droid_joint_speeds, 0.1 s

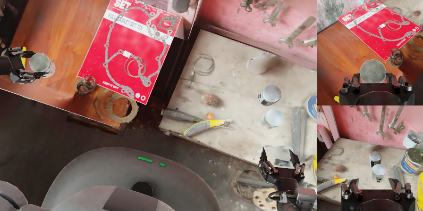R joints -8 -11 -75 135 74 -1 25, 326 -303 201, 67 18 -72, 25 -97 0, 71. L joints 112 -28 -65 -108 -27 27 48, 343 397 178, 40 -38 -83, -70 -71 -1, 55. Camera 167 -20 1273, 16 6 -99, 33 -94 0

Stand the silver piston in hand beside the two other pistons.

[0.00, 0.00, 0.00, 0.00, 0.00, 0.00, 0.00, 0.25, -0.24, 0.09, 0.36, -0.22, -0.12, 0.20, -0.29, 0.85]
